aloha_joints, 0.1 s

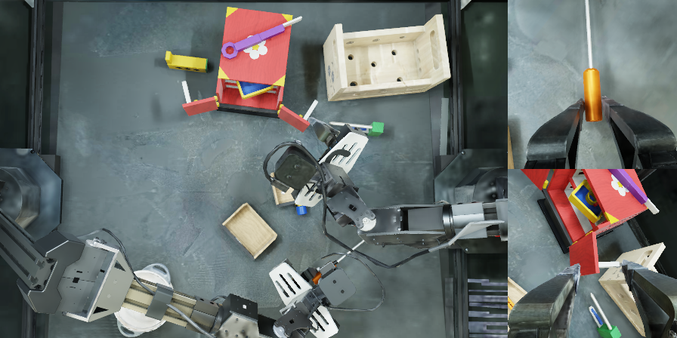R joints 6 -4 34 -63 57 66, 111 -95 183, 71 36 -60, 70 -50 52, 39. L joints -22 48 -30 35 55 -78, -147 -134 53, 30 -48 -82, -78 -62 8, 17. Camera 3 4 952, 7 -2 -100, 0 -100 2
[-0.381, 0.832, -0.520, 0.606, 0.962, -1.369, 0.28, 0.112, -0.066, 0.596, -1.104, 0.988, 1.155, 0.65]

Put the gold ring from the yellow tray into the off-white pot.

[-0.431, 0.937, -0.624, 0.717, 1.044, -1.429, 0.00, 0.150, 0.077, 0.481, -1.168, 1.141, 1.104, 0.66]
